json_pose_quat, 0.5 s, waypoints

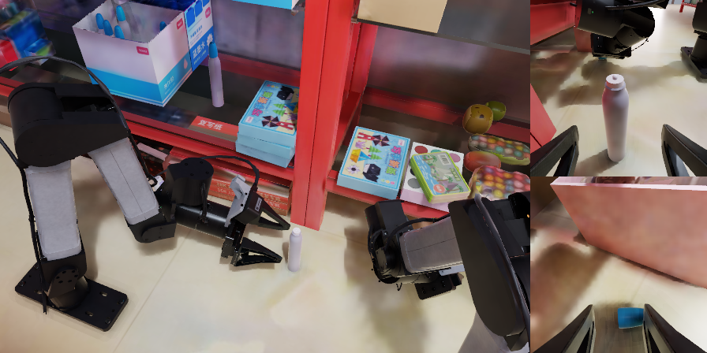R 301 -298 32, 59 -61 -54, -80 -54 -27, 41. L 201 4 83, 15 -96 -22, -99 -15 1, 69. Camera -221 -142 736, 63 25 -74, 38 -93 0
{"right": {"position": [0.301, -0.298, 0.032], "rotation": [0.113, 0.740, -0.469, 0.468], "gripper": 0.041}, "left": {"position": [0.201, 0.004, 0.083], "rotation": [0.408, 0.597, -0.506, 0.471], "gripper": 0.069}}

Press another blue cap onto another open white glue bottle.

{"right": {"position": [0.295, -0.305, 0.020], "rotation": [0.133, 0.756, -0.449, 0.458], "gripper": 0.040}, "left": {"position": [0.207, -0.023, 0.087], "rotation": [0.409, 0.586, -0.508, 0.481], "gripper": 0.068}}
